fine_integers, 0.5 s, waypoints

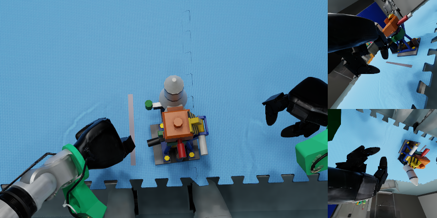R 286 -207 190, -15 35 -93, 67 73 16, 22, tips -2 68 133, -3 97 131, -43 38 56. L 287 137 111, 45 14 -88, -15 99 8, 34, tips 10 -65 134, 8 -104 135, -37 -38 67. Camera 79 29 1040, 29 -2 -96, -7 -100 0
28584,-20729,18980,-9913,-26639,-3984,2216,-234,6791,13336,-267,9732,13150,-4285,3839,5628,28671,13656,11107,-1726,26550,1552,3416,958,-6512,13383,782,-10400,13474,-3749,-3758,6673

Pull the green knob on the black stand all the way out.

28590,-20704,18982,-9901,-26642,-3990,2882,-232,6808,13332,-245,9645,13124,-4285,3842,5618,33036,12832,13071,-9359,28586,-299,4077,968,-6580,13368,794,-10351,13460,-3749,-3759,6664
